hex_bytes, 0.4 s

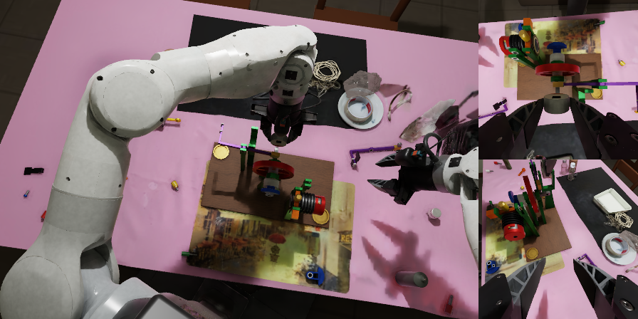R 338 753 222, -47 84 26, 48 -1 88, 46. L 100 745 315, -2 97 -25, -98 3 19, 39. Camera 960, 0 95 33, 100 0 0

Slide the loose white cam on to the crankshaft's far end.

8008008008008008006E371880383979376A802FFF
